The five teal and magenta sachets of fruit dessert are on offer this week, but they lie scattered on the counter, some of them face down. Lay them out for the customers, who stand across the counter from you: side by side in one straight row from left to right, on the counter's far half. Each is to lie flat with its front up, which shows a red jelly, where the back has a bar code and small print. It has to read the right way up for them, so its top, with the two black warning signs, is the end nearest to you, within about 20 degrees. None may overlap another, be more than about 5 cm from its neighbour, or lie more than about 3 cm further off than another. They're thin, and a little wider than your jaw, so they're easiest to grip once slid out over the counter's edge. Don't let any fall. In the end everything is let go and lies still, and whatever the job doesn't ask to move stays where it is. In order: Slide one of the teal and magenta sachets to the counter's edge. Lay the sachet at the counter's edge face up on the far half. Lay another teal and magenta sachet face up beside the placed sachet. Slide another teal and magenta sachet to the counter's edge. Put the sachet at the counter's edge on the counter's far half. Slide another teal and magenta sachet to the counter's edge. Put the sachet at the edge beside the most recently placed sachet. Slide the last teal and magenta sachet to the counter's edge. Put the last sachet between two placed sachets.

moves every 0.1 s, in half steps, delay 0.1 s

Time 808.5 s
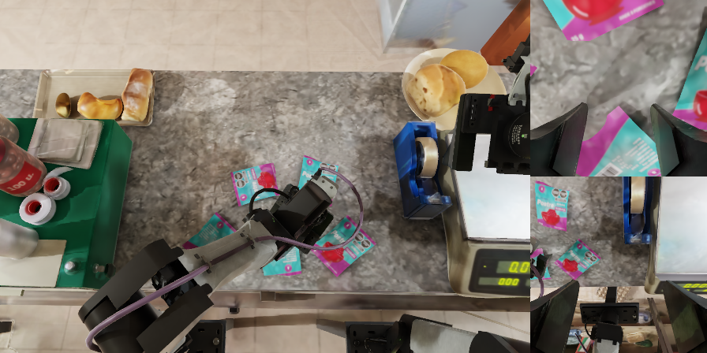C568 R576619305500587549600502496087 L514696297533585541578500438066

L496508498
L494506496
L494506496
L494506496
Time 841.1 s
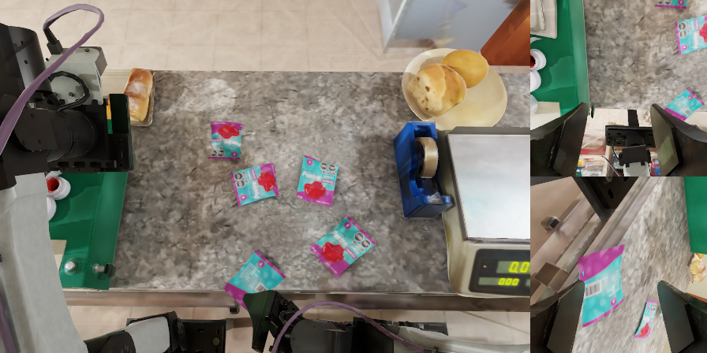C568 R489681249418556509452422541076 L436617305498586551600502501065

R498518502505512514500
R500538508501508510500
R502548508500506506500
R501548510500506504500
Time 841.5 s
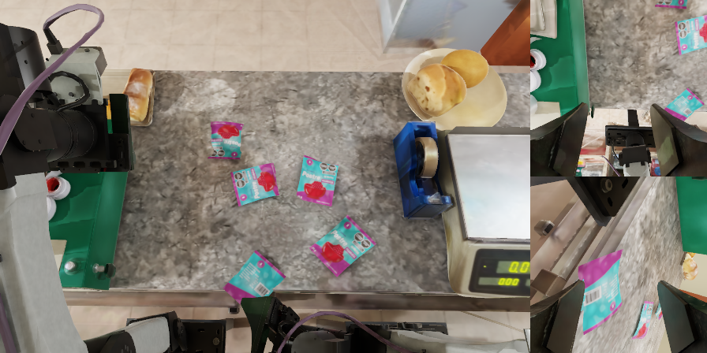C568 R487684248415552511456420540076 L436617305498586551600502501065

R499550512500504500500
R503558518500504494500
R507562524501504488500
R505552526501502486500
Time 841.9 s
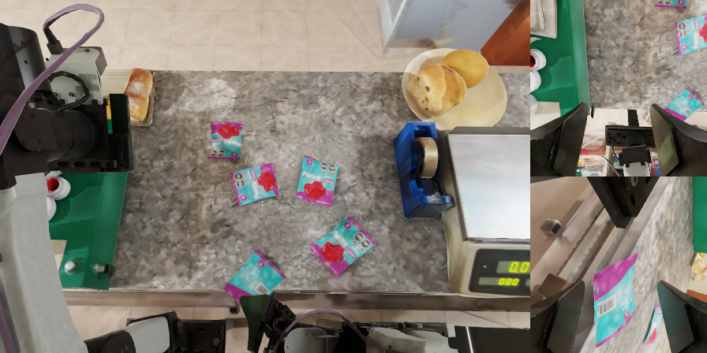C568 R487693250418555513453421541076 L436617305498586551600502501065

R501540526499500486500
R487518527500502494500
R481508527500502498500
R493512516
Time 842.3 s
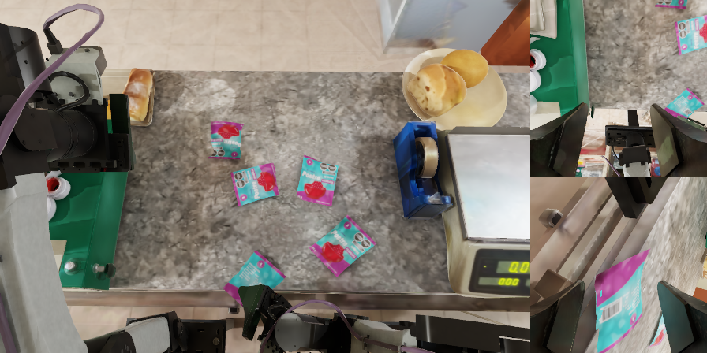C568 R484695255420558514452423542076 L436617305498586551600502501065

R504514508
R510518501
R510518501
R510518501
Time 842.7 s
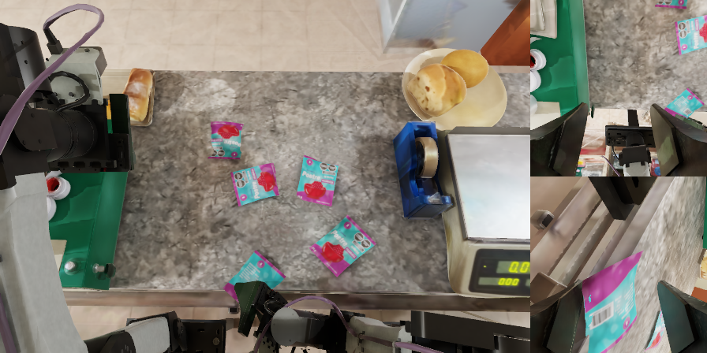C568 R483695256419557514453422542076 L436617305498586551600502501065

R510518501
R510516501
R508510500
R508506500
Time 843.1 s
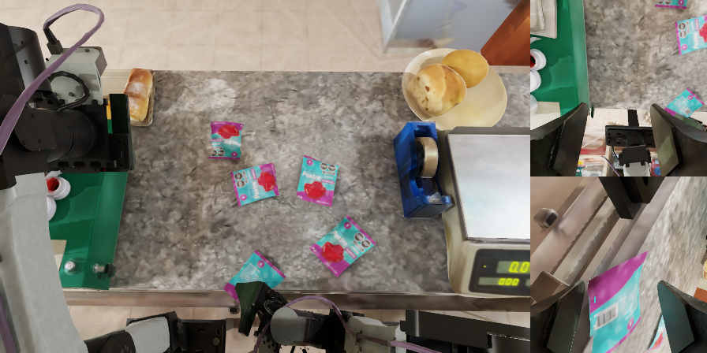C568 R484696256420559514451423542076 L436617305498586551600502501065

R506506500
R506506500
R506506500
R506504500
R506504498
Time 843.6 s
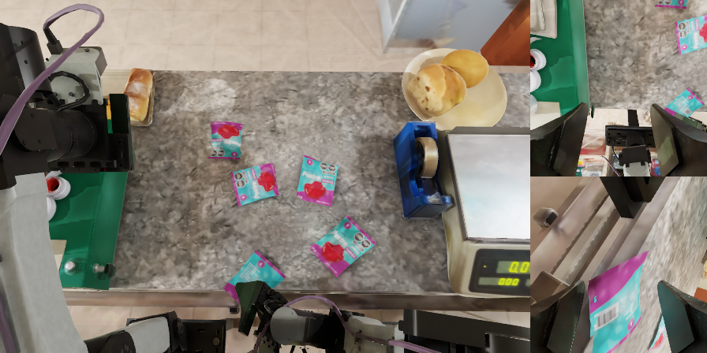C568 R484696256420559514451423542076 L436617305498586551600502501065

R506504498
R504502500
hold
hold
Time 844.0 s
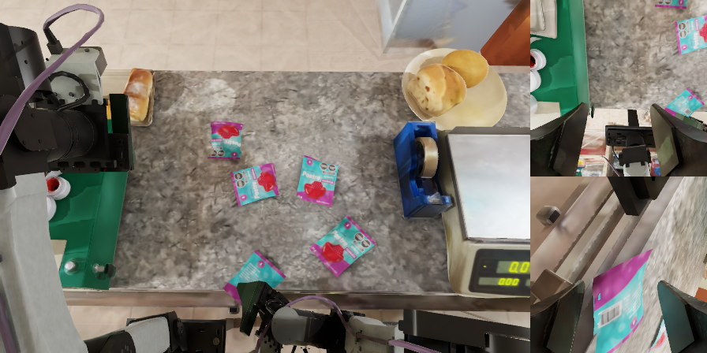C568 R485697256421559514451424542076 L436617305498586551600502501065

hold
R498502498502502506483
R498504494501502510483
R507514490502502504473
R511516491500502500482
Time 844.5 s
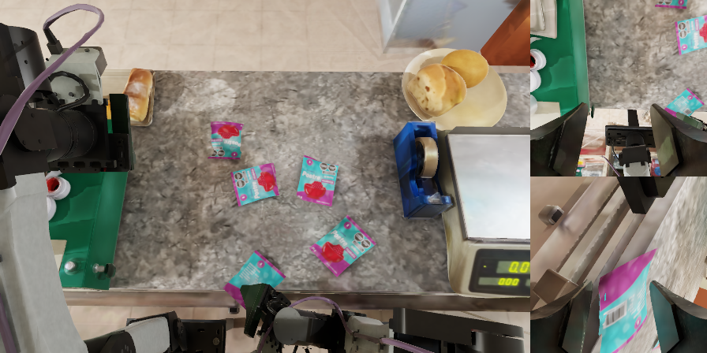C568 R486700255421560514450424542053 L436617305498586551600502501065

R504508492500502500476
R510514495500502496486
R522526493499502488482
R537538490495502478488
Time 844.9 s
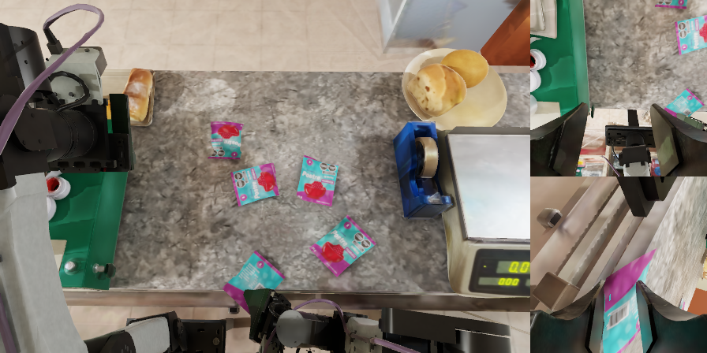C568 R485698255419556514453422541029 L436617305498586551600502501065

R541528488495502474482
R549522489494502466485
R538504494494502470486
R530500498492502470492
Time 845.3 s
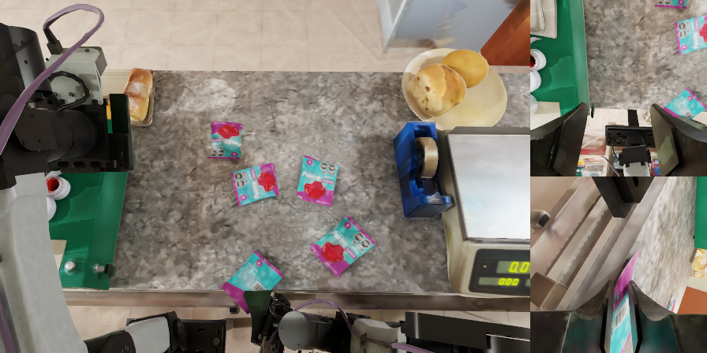C568 R485692255417554515455420539012 L436617305498586551600502501065

R520498503491504474489
R514498505491502475494
R520500503491502475500
R524492501491502477500
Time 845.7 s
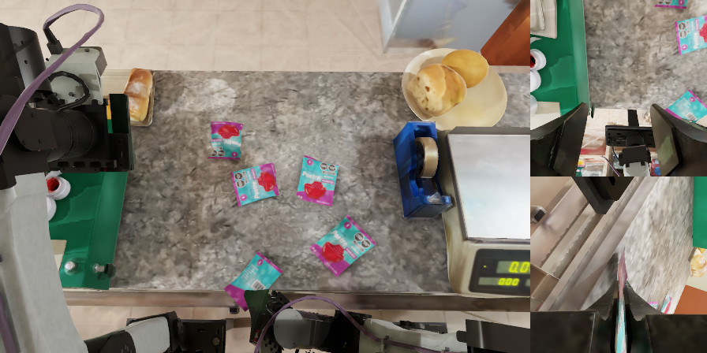C568 R484688256420559515451423540004 L436617305498586551600502501065

R508450498495502490500
R488408499498500504498
R482416499500500508498
R490452497
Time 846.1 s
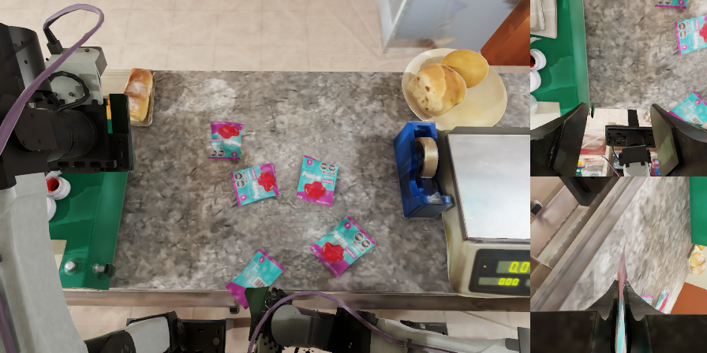C568 R483677257419557515453422540004 L436617305498586551600502501065

R504494496496500494498
R506502496496500492498
R500496496
R498492496
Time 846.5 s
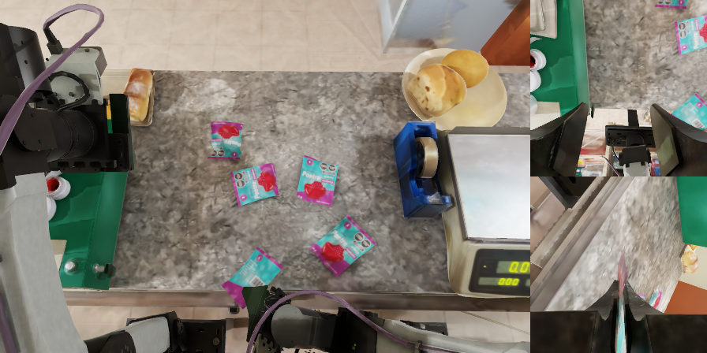C568 R484678257421559515450423541004 L436617305498586551600502501065

R496488498
R494486498
R496490498
R496492498
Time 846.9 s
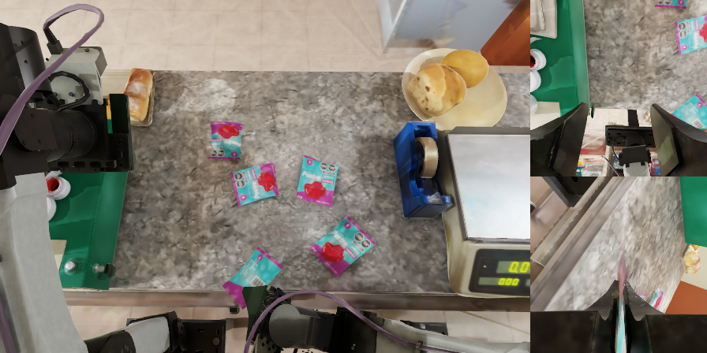C568 R484677257421560515450424541004 L436617305498586551600502501065

R498494500
R498496500
hold
hold
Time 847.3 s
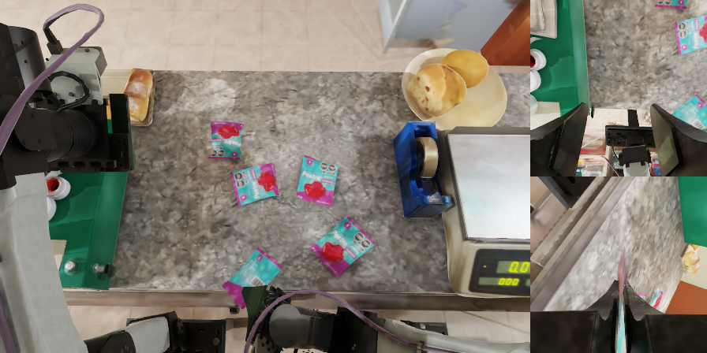C568 R484677257421560515450424542004 L436617305498586551600502501065

hold
R495494514476514501498
R493488526452526499497
R473466565430546506498
R461464590417558510498
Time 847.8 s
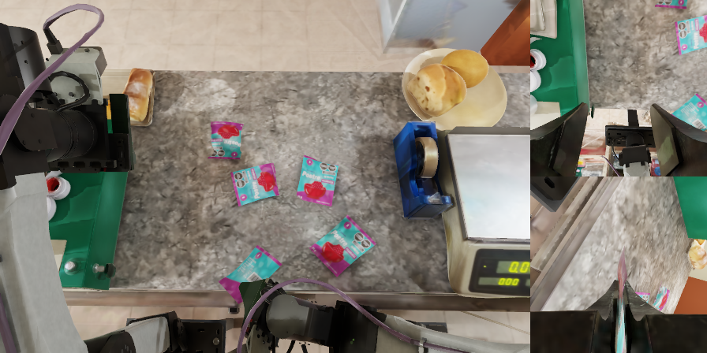C568 R481670262420558515460429559004 L436617305498586551600502501065

R456474608411564511498
R456482608411566513497
R456492608411564517497
R454498610411566519497
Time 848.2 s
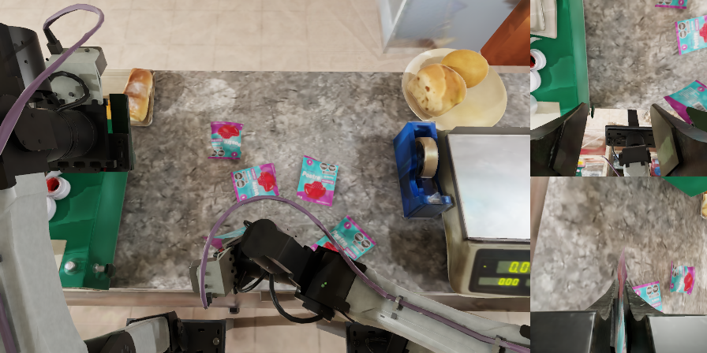C568 R472660284420555522495457590004 L436617305498586551600502501065

R454510612409566521497
R452516614409566523497
R452528616408564527497
R452536616410564529497
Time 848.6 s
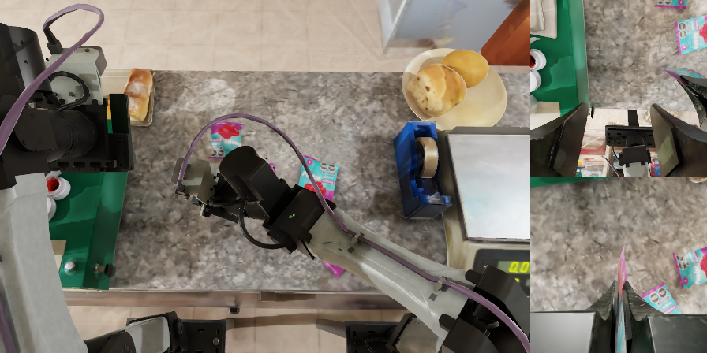C568 R463656306420553529532496595004 L436617305498586551600502501065

R450548617408564531497
R450556617408566531497
R450566617410566533497
R452576620408566535497
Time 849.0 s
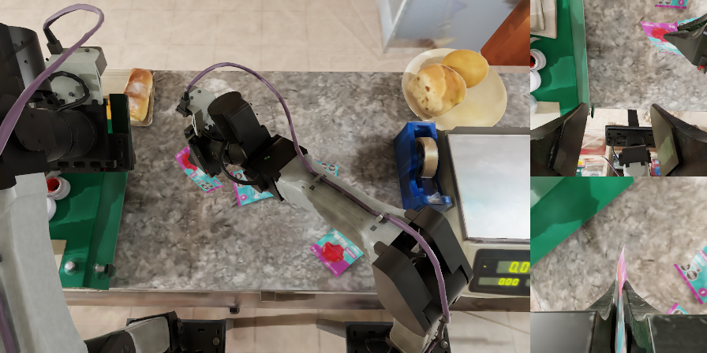C568 R454659328422551536558539572004 L436617305498586551600502501065

R456592620410564537497
R457604622412562535497
R464610606422554532497
R469610594432546526497
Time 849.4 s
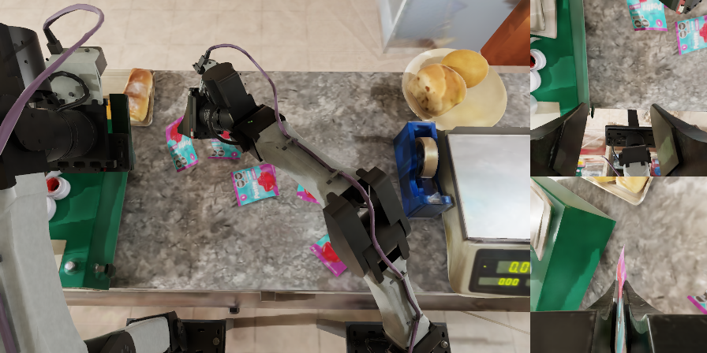C568 R446668350424549541563571531004 L436617305498586551600502501065

R476600567445536521497
R481590555457528516497
R490580540469520510497
R494572534480514507497
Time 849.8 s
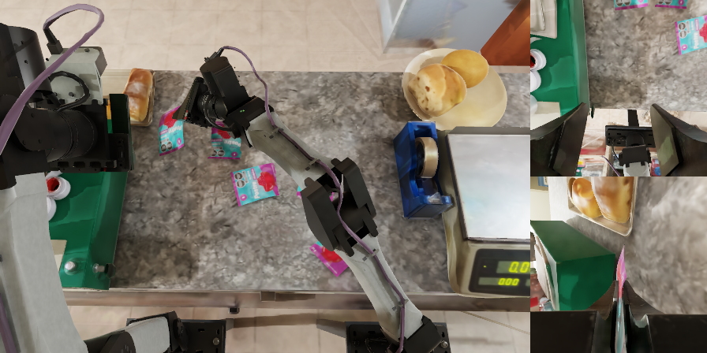C568 R440675360424548544557582508004 L436617305498586551600502501065

R501576522486508503497
R505582516490506499497
R508590506488504497497
R510592503486504495497
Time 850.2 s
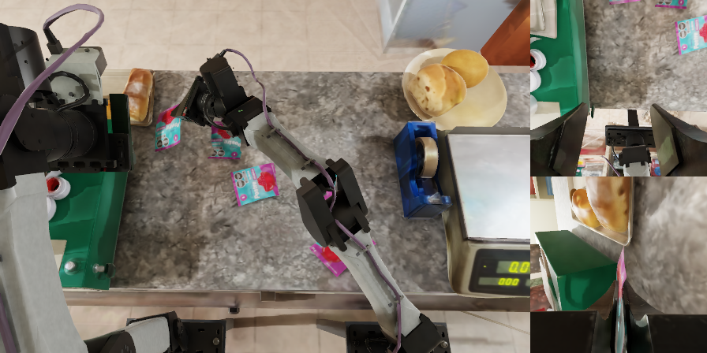C568 R440678362424548544555584503004 L436617305498586551600502501065

R508584502488504497497
R508578504490502495497
R510576505492502496497
R510574505494502496497
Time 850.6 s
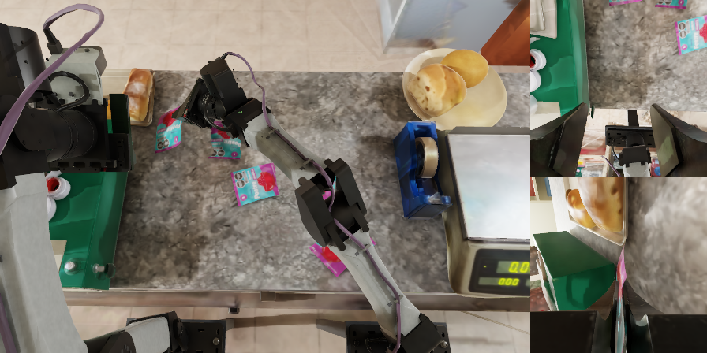C568 R440680362425549544555584500004 L436617305498586551600502501065

R508568504494502496497
R508566504494502496497
R510562503494502496497
R508546502
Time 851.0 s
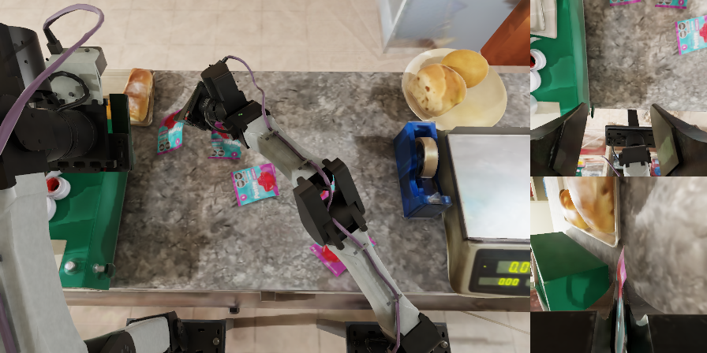C568 R440686362425551543556583498004 L436617305498586551600502501065

R504520502
R498496504
R498492502
R498494500
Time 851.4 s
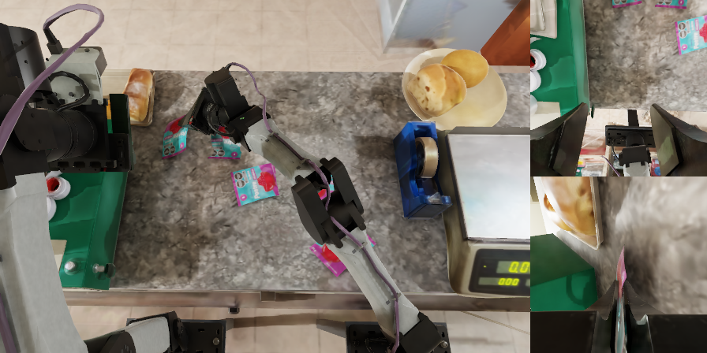C568 R441689362426552543556583497004 L436617305498586551600502501065

R498496500
R498496498
R498496498
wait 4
R500498502502500500514
R500496504504500502508
R500502504504500502517
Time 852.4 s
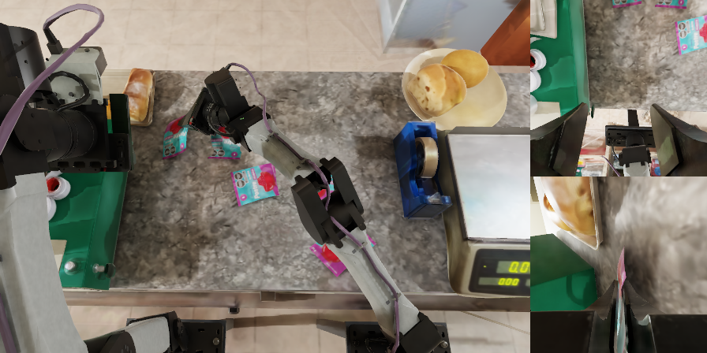C568 R441689362426551543556583497014 L436617305498586551600502501065

R502508502504500502509
R504508502504498502518
R508508500502498502511
R520490503504498502509
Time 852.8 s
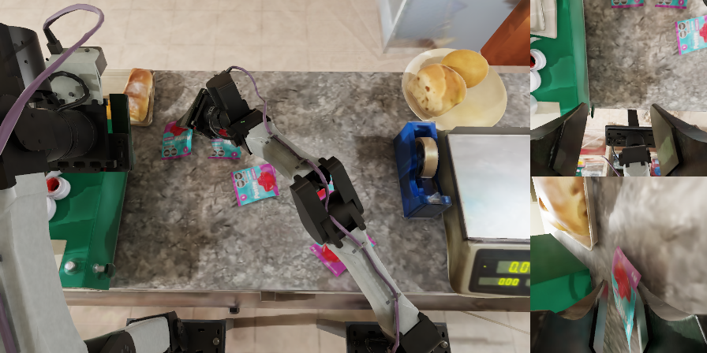C568 R441692362426551543556583498033 L436617305498586551600502501065

R534478502
R542474502
R550478503500498496500
R552470505500498496500
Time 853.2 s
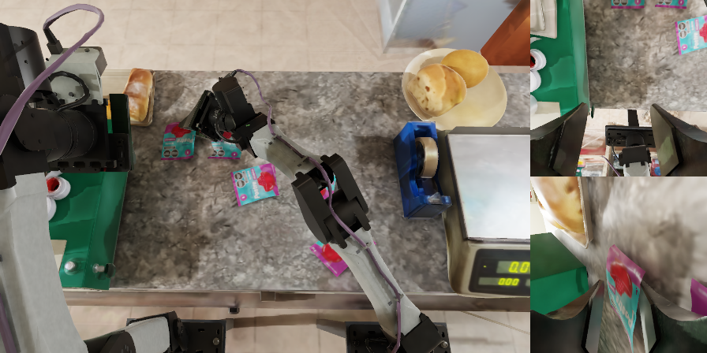C568 R445693361425550543554584497035 L436617305498586551600502501065

R554464503498498496500
R556440499500498496505
R554414499502498496505
R579386478509500486507
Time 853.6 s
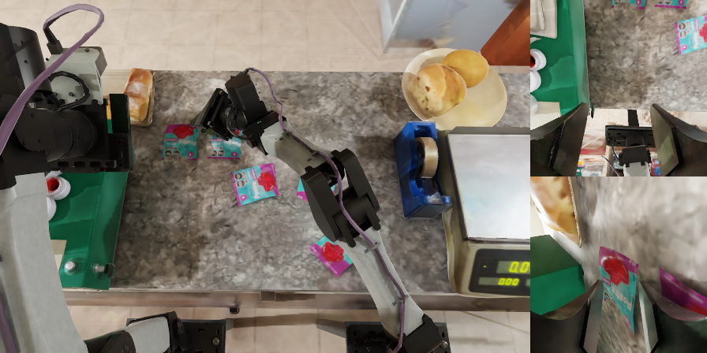C568 R453692363427552544556583494040 L436617305498586551600502501065

R602362457513502479500
R628358437516504467506 L496496506504498502500
R640362437518508461500 L493494512506494502500
R652388430514508455506 L516506533512492501500
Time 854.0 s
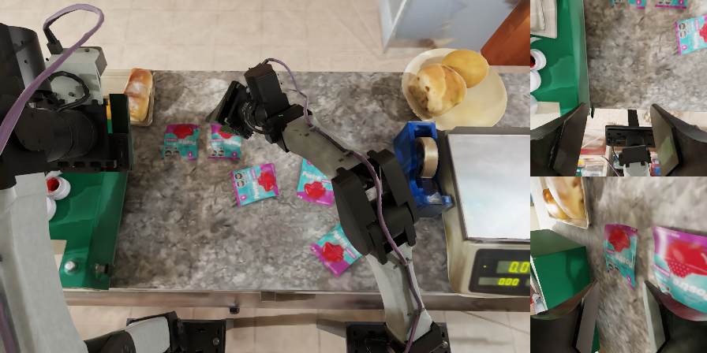C568 R469673355433557548564577497047 L436617305498586551600502501065

R663418419505508448500 L539518554516490501500
R665434413499506446506 L580546568514494499500
R665434407497504448500 L606556572514496499500
R663432403497502448506 L619564568514498497494
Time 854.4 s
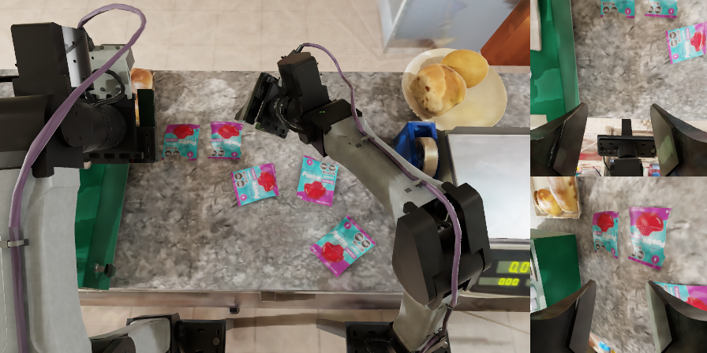C568 R491658345448566554577563498054 L448626313500586551600502498065

R664430399495500450500 L621566569512498497494
R662432395493498450506 L619572568510498497493
R662438393491498449500 L620580573506500496500
R662440389487496451506 L620588571504500498495
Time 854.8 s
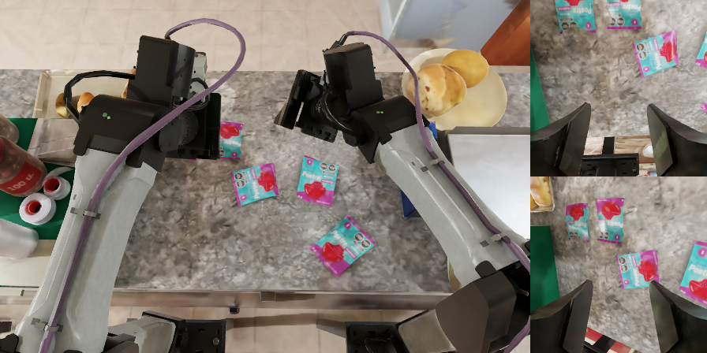C568 R513645334462573556588548497061 L469638321504585552600500491057

R660434388487494451500 L621588569504500498500
R660428390488492453500 L621588565506500498495
R656426386488490455500 L621588563506500498500
R656432384486488457500 L619588560504502500500
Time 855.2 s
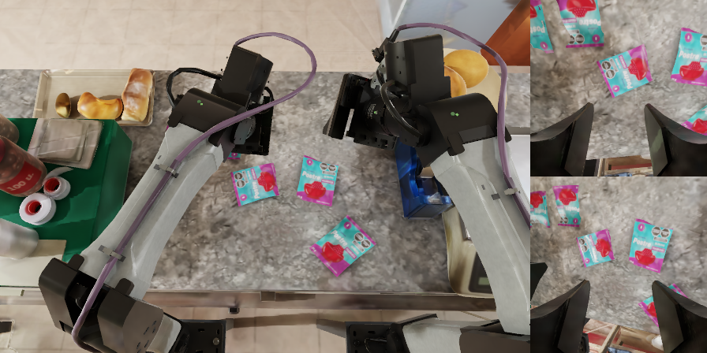C568 R536634324477580555595530496064 L490653329507587550599500486051

R652434386484488459500 L619586562504502500500
R642442393484488461500 L621576567508502498500
R629448401486488465500 L623568567510502499500
R609458410486490469500 L615562562510504499500
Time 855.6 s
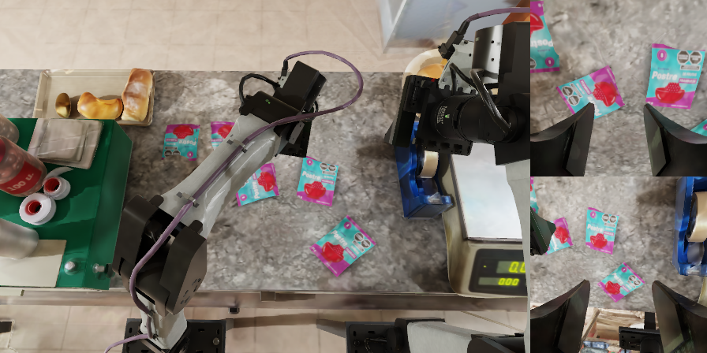C568 R560625316490584554599515495064 L509670336508588546598501481051

R594462419487490475500 L607560556508504498500
R572470430489492479500 L588554547506502500500
R557480437489494483500 L576546542506500500500
R529490445489494489500 L562534537508500498500
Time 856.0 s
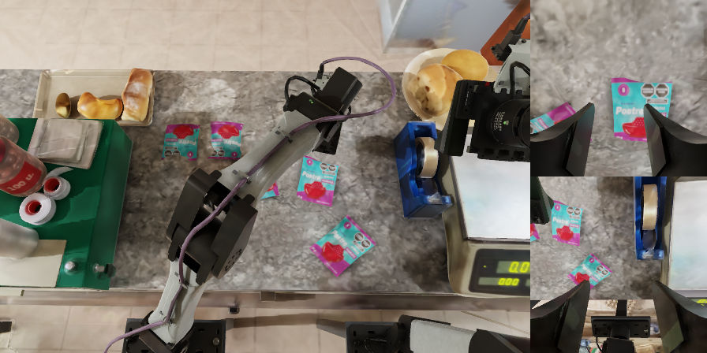C568 R574620311499585553600505494064 L525680343511588547597500476051

R512492455488494493500 L550526531508500498500
R502492460490494495500 L536526532508498498500
R500490464492496498500 L528530538510498497500
R500494466492496498500 L516536531508496498500
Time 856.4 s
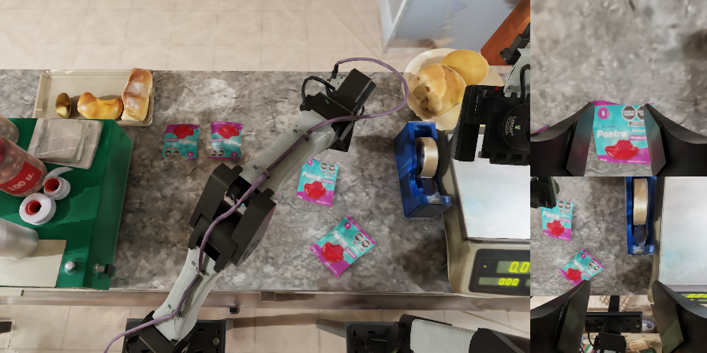C568 R575620309499586552600503496064 L531684347513586548597499475051

R500494466492498498500 L509542523508496498500
R500494470494498498500 L503542514506496500500
R499496474 L498546508504496502500
R499496480 L494548502500496506500
